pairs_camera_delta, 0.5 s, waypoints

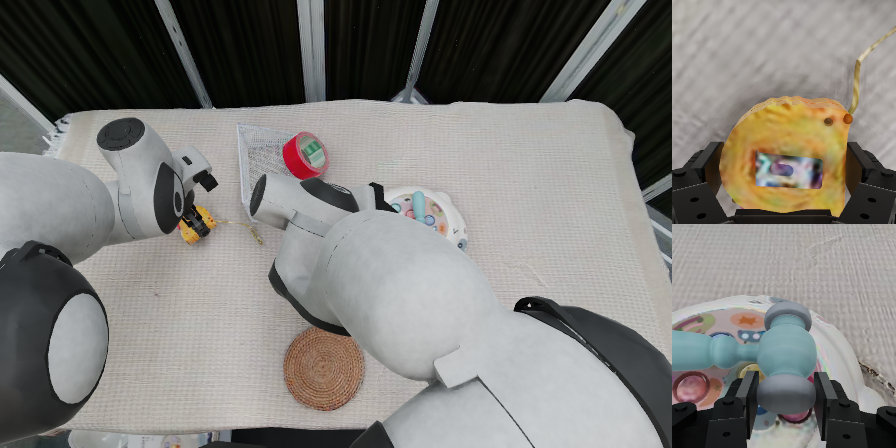R 138 29 816, 79 23 57, 1 93 -38, 32. L -312 -8 896, 0 38 92, 67 68 -28, 66. Camera 850, -1 -38 -93

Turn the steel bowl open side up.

R: position x=-18 y=-6 z=-13 rotation rx=+0.0 ry=+0.1 rz=-0.1 grip=+28 | L: position x=+3 y=-10 z=-26 rotation rx=+0.1 ry=+0.2 rz=-0.2 grip=+19
